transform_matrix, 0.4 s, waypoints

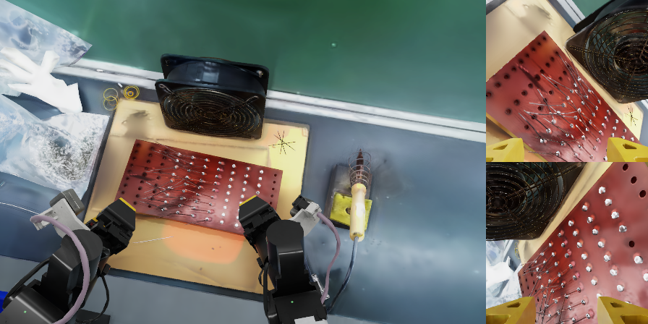R 332 -80 134, 73 42 -54, -32 -49 -81, 32. L 274 163 187, 84 -3 -54, 40 -65 65, 44. Camera 95 -97 1102, 32 6 -95, 17 -99 0
right matrix: 0.607 -0.318 0.728 0.332 -0.762 -0.492 0.421 -0.080 0.224 -0.811 -0.541 0.134; gripper: 0.032
left matrix: 0.372 0.399 0.838 0.274 0.763 -0.645 -0.032 0.163 0.528 0.652 -0.545 0.187; gripper: 0.044

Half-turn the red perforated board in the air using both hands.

right matrix: 0.277 -0.349 0.895 0.263 -0.957 -0.188 0.223 -0.058 0.090 -0.918 -0.386 0.108
left matrix: -0.034 0.368 0.929 0.268 0.950 -0.275 0.144 0.135 0.309 0.888 -0.340 0.125; gripper: 0.037
